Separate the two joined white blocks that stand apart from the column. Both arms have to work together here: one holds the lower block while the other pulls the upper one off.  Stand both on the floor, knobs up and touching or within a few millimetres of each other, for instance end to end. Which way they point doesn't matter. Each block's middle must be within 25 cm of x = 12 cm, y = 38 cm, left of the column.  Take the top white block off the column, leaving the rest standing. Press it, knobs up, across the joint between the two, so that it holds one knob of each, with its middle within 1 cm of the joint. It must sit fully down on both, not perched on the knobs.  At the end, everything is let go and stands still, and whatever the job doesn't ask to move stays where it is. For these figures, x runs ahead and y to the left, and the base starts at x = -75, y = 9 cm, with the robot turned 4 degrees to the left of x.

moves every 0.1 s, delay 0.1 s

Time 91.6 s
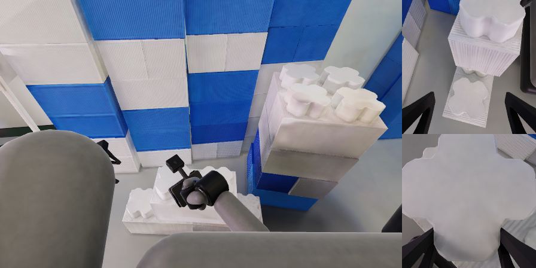C546 R485653334462582543574499567059e558606255 L432644343574566515520500402075e420565264

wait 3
R499500501
R498500503
R496500504
R495500505
R495500505
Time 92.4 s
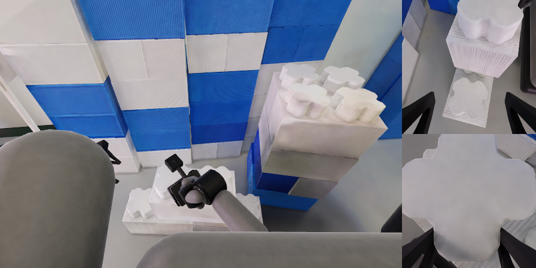C546 R484654335462582543574500567059e557606256 L432644343574566515520500402075e420565264

R497501504
R498502504e493500497
R500505503e494501495
R499507500
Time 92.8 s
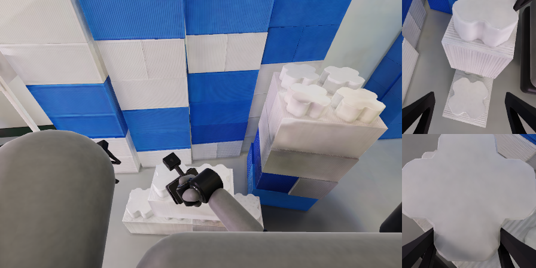C546 R483653337462581545574498567059e555606257 L432644343574566515520500402075e420565264

R500510497
R501510498
R501509499
R501508499
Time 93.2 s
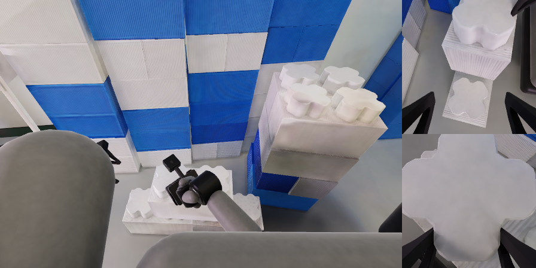C546 R482657337462581544574499567059e554606256 L432644343574566515520500402075e420565264

R501507499
R502507500
R501508500
R501507500
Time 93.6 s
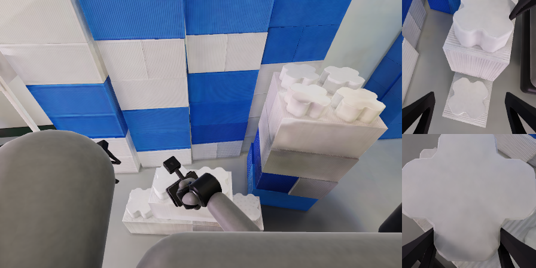C546 R482659337462581544574499567059e554606256 L432644343574566515520500402075e420565264

R501507499
R501508499
R501507500
R501507500
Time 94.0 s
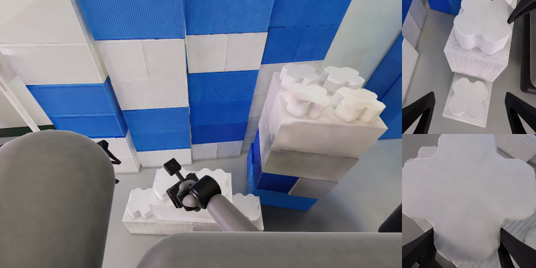C546 R482662337462581544574499567059e554606256 L432644343574566515520500402075e420565264

R501507499
R501507499
R501507500
R501508500
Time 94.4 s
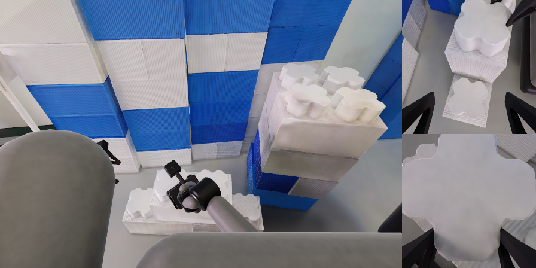C546 R482664337462581544574499567059e554606256 L432644343574566515520500402075e420565264

R501506499
R501505499
R501506499
R502506500
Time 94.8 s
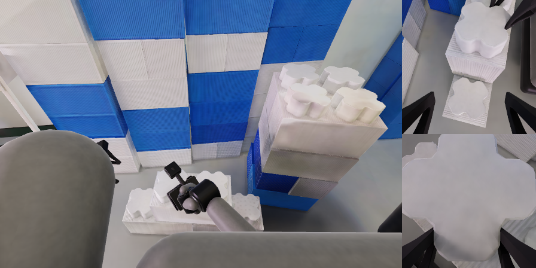C546 R482666337462581544574499567059e554606256 L432644343574566515520500402075e420565264

R502506500
R501506499
R500507499
R501507500
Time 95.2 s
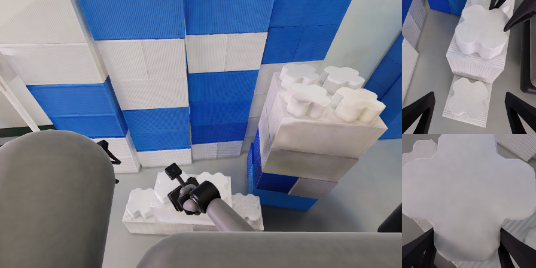C546 R482668337462581544574499567059e553606256 L432644343574566515520500402075e420565264

R502507499
R500500500500500500490
R500500500
hold
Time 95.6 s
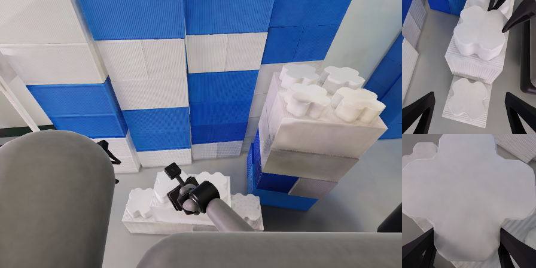C546 R481668338461580545575499567059e553606257 L432644343574566515520500402075e420565264

R501502499
R501502498
R500501498
R501501499500500500514
R501500500500500500510
R501500500500500500510
hold
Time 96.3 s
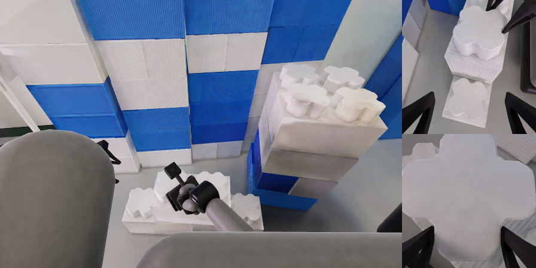C546 R481668338461580545575498567068e553606257 L432644343574566515520500402075e420565264

R501499498
R501498498
R501494497
R502492495
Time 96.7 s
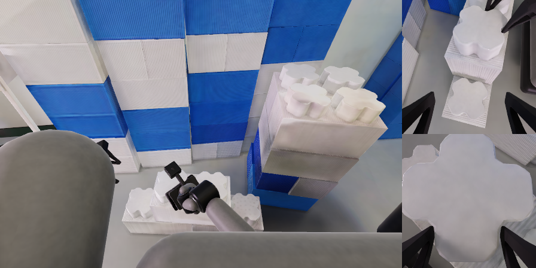C546 R481667339461580546575499566069e553606256 L432644343574566515520500402075e420565264

R504489493
R505488490
R508485490
R510482491
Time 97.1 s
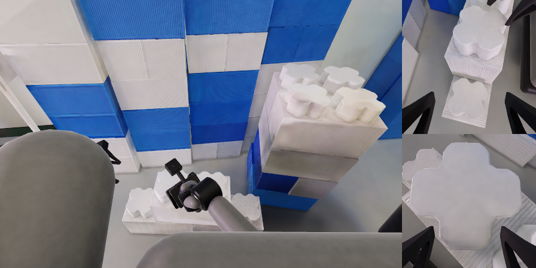C546 R483661338461579546575499566069e555606255 L432644343574566515520500402075e420565264

R519481493499500499507
R526480494499499499507
R526487497499499499505
R520494498
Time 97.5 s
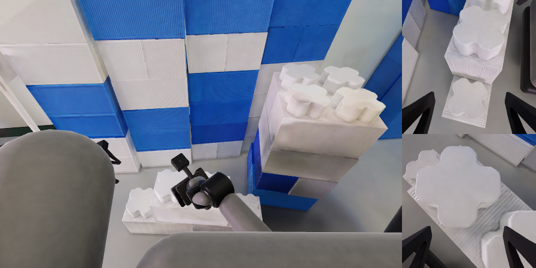C546 R490652336460579546575499566075e560607253 L432644343574566515520500402075e420565264

R515496499
R511495499
R510496500
R508498499
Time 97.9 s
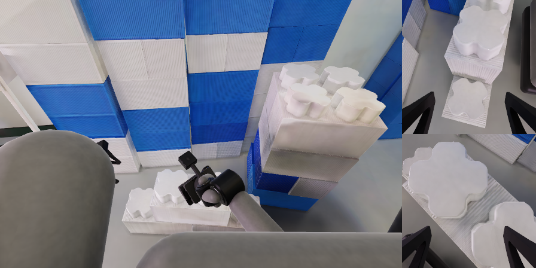C546 R495650336461580546575499566076e565606252 L432644343574566515520500402075e420565264

R507499498
R508499498
R509498500
R508498500
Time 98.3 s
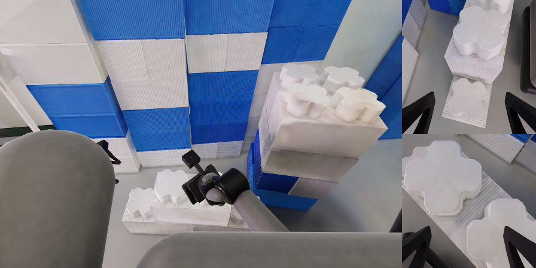C546 R497649337461580546575499566076e567606252 L432644343574566515520500402075e420565264

R505499499
R503501498
R501501497
R501501497
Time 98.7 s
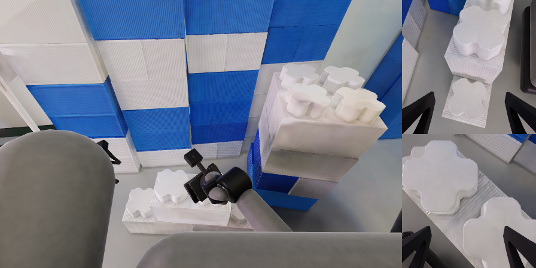C546 R499649337461580546575499566076e568606252 L432644343574566515520500402075e420565264

R501501497
R501501497
hold
hold
hold
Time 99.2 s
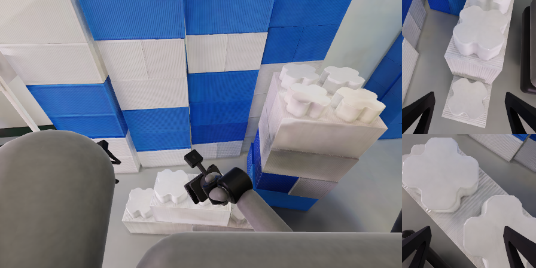C546 R499649336461580545575499567076e568606252 L432644343574566515520500402075e420565264

hold
hold
hold
hold
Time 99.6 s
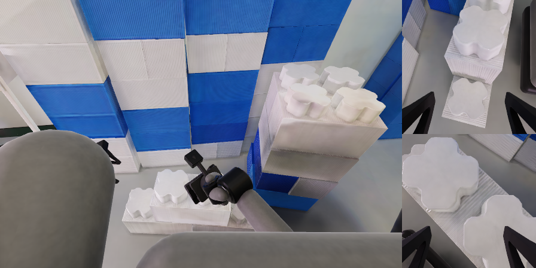C546 R499649336461580545575499567076e568606252 L432644343574566515520500402075e420565264

hold
hold
hold
hold
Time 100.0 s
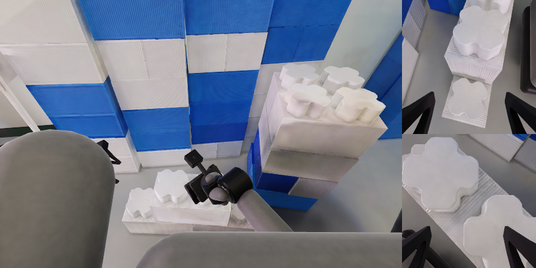C546 R499649336461580545575499567076e568606252 L432644343574566515520500402075e420565264

hold
hold
hold
hold
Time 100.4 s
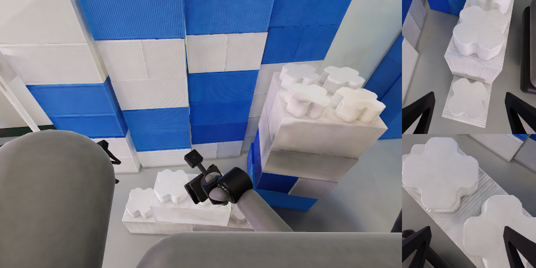C546 R499649336461580545575499567076e568606252 L432644343574566515520500402075e420565264

done
